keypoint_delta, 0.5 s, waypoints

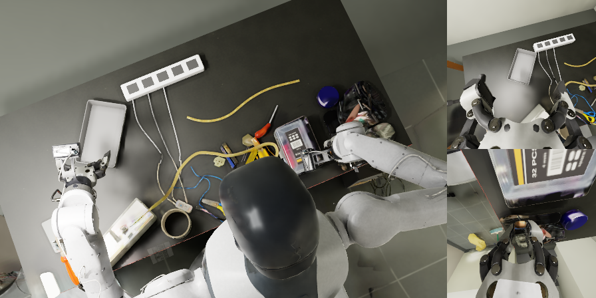R 345 1718 328, -2 100 9, -24 -9 97, 23. L -381 1518 279, -10 61 79, 99 -1 13, 121. Camera 1800, 0 98 19, 100 0 0

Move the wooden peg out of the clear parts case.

R482500511493497520504502476 L509507496509507487516500510
